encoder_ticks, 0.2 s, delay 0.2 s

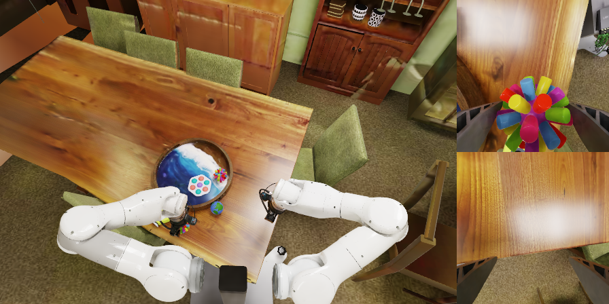R joints 38 -39 -49 -128 97 56 -6, 341 -151 132, 17 5 -98, 90 -42 13, 81. L joints -61 -26 82 -135 -22 32 -51, 252 262 100, 1 0 -100, -97 25 0, 71. Camera -121 20 1319, 54 4 -84, 6 -100 0
2483,1601,1488,590,3147,2682,1982,81,1356,1753,2983,511,1799,2410,1466,71

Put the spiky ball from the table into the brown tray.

2483,1601,1488,590,3147,2682,1982,81,1278,1756,3001,498,1785,2402,1418,31
